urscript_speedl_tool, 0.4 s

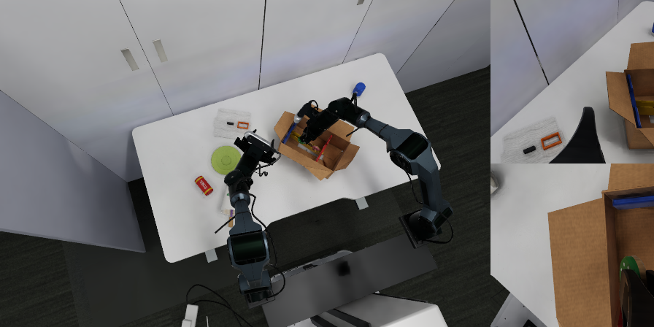R 220 1262 468, -39 91 -13, 52 34 78, 9. L 58 1143 423, 37 45 81, 87 13 -47, 61. Camera 1455, 0 96 28, 100 0 0

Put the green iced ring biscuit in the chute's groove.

speedl(in_tool([0.024, 0.105, 0.075, -0.37, -0.11, -0.20]), a=5) # right
rq_move(240) # right
speedl(in_tool([-0.083, -0.096, 0.014, 0.32, -0.20, -0.30]), a=5) # left
rq_move(98) # left
